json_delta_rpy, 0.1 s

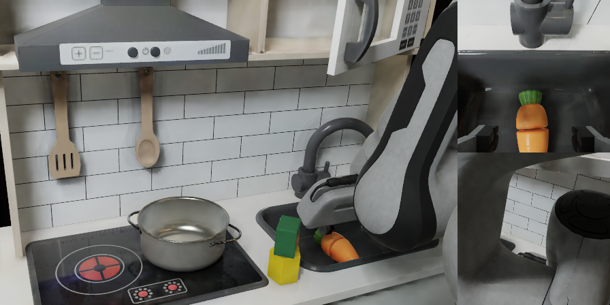R 432 -124 68, 47 -1 -89, -2 -100 0, 61. Camera -112 347 460, 83 -40 -38, -41 -91 6

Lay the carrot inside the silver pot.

{"arm": {"position": {"x": 3.4, "y": 0.0, "z": -9.9}, "rotation": {"roll": 0.2, "pitch": -0.1, "yaw": 1.5}, "grip": 0.80}}
